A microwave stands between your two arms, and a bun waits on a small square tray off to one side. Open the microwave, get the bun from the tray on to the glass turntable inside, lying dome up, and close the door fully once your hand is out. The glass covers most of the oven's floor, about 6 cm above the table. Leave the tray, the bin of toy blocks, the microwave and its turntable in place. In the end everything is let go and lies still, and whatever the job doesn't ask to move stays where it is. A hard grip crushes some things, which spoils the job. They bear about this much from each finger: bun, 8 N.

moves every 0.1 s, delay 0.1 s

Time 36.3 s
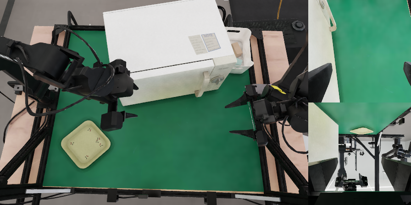C570 R560671296409541494507500400078 L489647302566575500500501400079

hold
hold
hold
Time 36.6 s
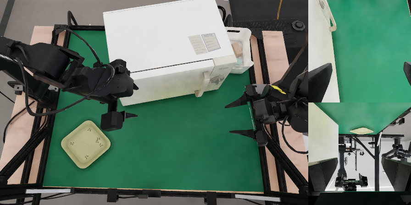C570 R560671296409541494507500400078 L489647302566575500500501400079

done
